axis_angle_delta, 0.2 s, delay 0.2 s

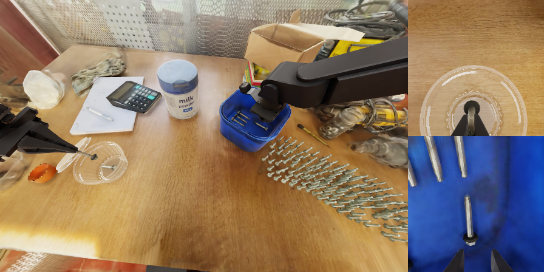R 517 -173 68, 20 -24 -95, 70 -64 31, 20. L 328 341 139, -3 -74 -67, -100 4 0, 5. Base. Camera 218 26 410, 52 2 -85, 6 -100 1

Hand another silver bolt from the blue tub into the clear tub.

right position: 0.3 0.0 -1.7; rotation: 0.29 -0.68 0.67 0.2; gripper: 2.0
left position: 0.5 0.1 -1.9; rotation: 0.13 -0.49 0.86 2.4; gripper: 0.0
